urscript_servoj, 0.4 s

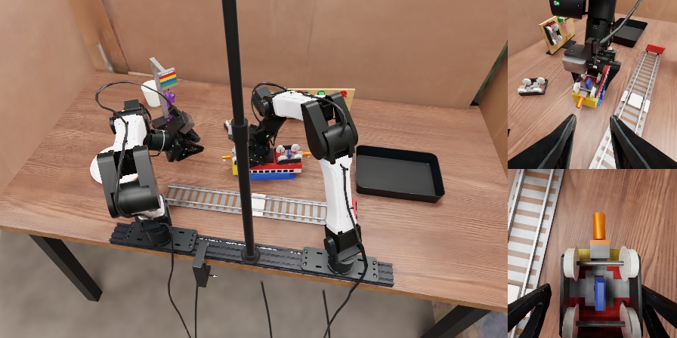R joints 36 116 86 -50 -26 -64, 302 59 78, -11 46 -88, 98 21 -1, 82. L joints 24 59 41 -60 62 77, 217 184 194, 46 -76 -45, -86 -51 -1, 32. Camera -472 -96 919, 65 11 -75, 17 -99 0
servoj([0.6303, 2.0315, 1.5082, -0.8795, -0.4575, -1.1181]) # right
rq_move(20) # right
servoj([0.4158, 1.0350, 0.7194, -1.0411, 1.0831, 1.3419]) # left
rq_move(163) # left

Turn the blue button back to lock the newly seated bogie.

servoj([0.6841, 2.0710, 1.7159, -1.0796, -0.3097, -1.0913]) # right
rq_move(21) # right
